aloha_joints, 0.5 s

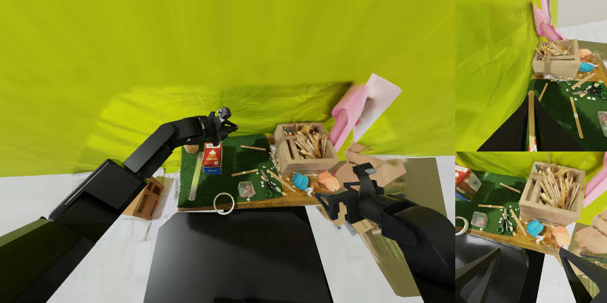R joints 35 24 -17 -131 -32 13 61, 332 -285 174, 59 18 -79, 29 -96 0, 99. L joints 26 -23 -38 89 21 -36 -22, 559 4 191, 41 -82 -40, -91 -33 -24, 8. Torso joints 260. Base. Camera 220 27 605, 50 0 -87, 0 -100 0
[0.451, -0.410, -0.668, 1.559, 0.363, -0.627, -0.384, 0.08, 0.615, 0.424, -0.302, -2.283, -0.558, 0.229, 1.058, 0.99, 0.260, 0.000, 0.000, 0.000]

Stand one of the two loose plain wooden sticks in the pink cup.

[0.283, -0.456, -0.507, 1.624, 0.397, -0.486, -0.168, 0.04, 0.615, 0.424, -0.302, -2.283, -0.558, 0.229, 1.058, 0.99, 0.260, 0.000, 0.000, 0.000]
